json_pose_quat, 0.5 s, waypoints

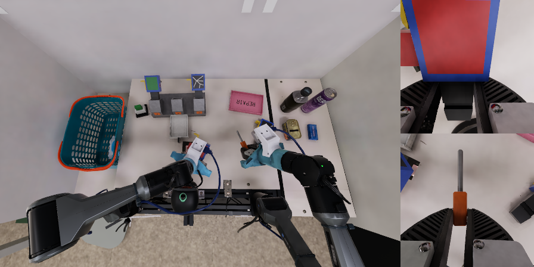R 206 -203 154, 33 33 -89, 42 -89 -17, 16. L 172 1 74, 24 -14 -96, -46 -89 1, 36. Camera 111 -27 698, 28 1 -96, 1 -100 -1
{"right": {"position": [0.206, -0.203, 0.154], "rotation": [0.131, -0.951, -0.196, -0.198], "gripper": 0.016}, "left": {"position": [0.172, 0.001, 0.074], "rotation": [0.038, 0.962, -0.235, 0.134], "gripper": 0.036}}

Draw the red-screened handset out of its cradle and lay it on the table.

{"right": {"position": [0.205, -0.203, 0.154], "rotation": [0.131, -0.952, -0.196, -0.197], "gripper": 0.000}, "left": {"position": [0.151, -0.031, 0.052], "rotation": [-0.002, 0.994, -0.110, 0.004], "gripper": 0.000}}
